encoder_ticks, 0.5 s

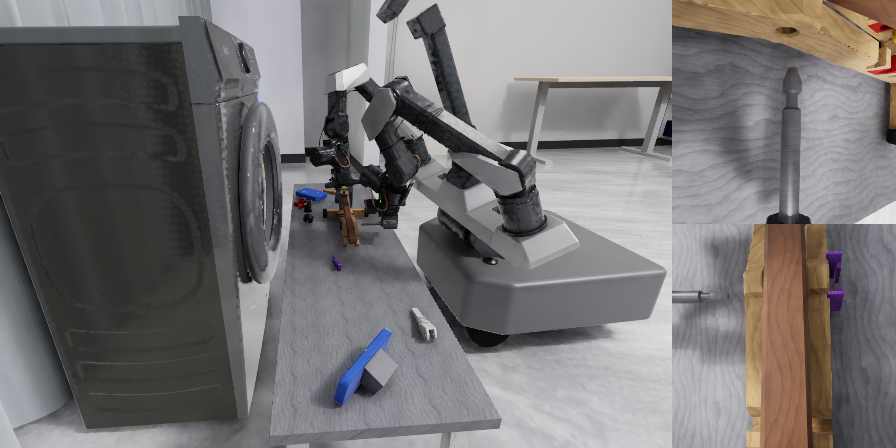R joints 34 121 -63 12 -1 -54, 270 -119 369, -10 16 -98, 99 -8 -11, 19. L joints -51 134 -37 -50 -12 -44, 163 -15 343, -4 -63 -78, -3 -78 63, 17. Camera 451 1023 770, -12 -92 -37, -99 13 -1
2439,3427,1327,2188,2039,1436,19,1464,3577,1629,1475,1915,1552,17

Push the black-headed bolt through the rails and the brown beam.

2456,3424,1400,2078,2003,1434,0,1468,3588,1625,1466,1911,1555,0
